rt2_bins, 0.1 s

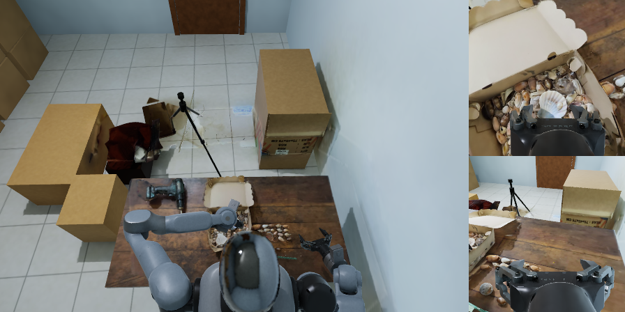R 303 -328 168, 80 22 -57, 26 -96 0, 103. L 395 24 39, 26 -13 -96, -41 -91 1, 73. Camera -93 38 1393, 56 -1 -83, -2 -100 1

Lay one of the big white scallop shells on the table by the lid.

0 128 128 128 128 128 128 0 128 128 126 128 128 128 87
